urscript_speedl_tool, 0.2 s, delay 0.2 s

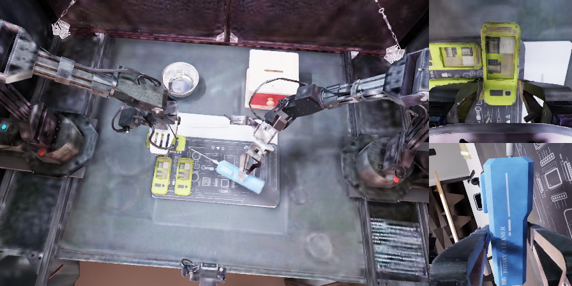R 88 773 212, -55 47 -69, 29 88 37, 35. L -105 793 319, 0 100 0, 11 0 99, 46. Camera 865, 2 93 37, 100 -2 0

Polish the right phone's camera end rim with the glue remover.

speedl(in_tool([0.012, -0.003, 0.005, 0.00, 0.00, 0.00]), a=5) # right
rq_move(255) # right
speedl(in_tool([0.002, 0.002, 0.001, 0.00, 0.00, 0.00]), a=5) # left
rq_move(250) # left
